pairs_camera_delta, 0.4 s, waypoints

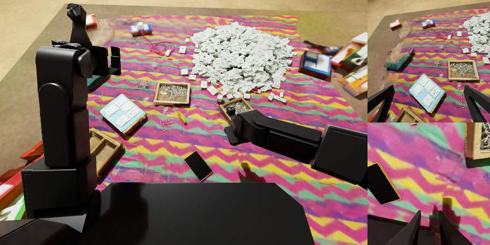R 203 77 657, 0 49 87, 97 -23 12, 25. L -238 -185 457, -9 -45 89, 99 6 13, 99. Base. Camera 751, -1 -49 -87

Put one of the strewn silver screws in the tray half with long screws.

R: position x=+0 y=+0 z=+0 | L: position x=+0 y=+0 z=+0 grip=-1 | base forward=+20 left=-1 turn_left=+0.2
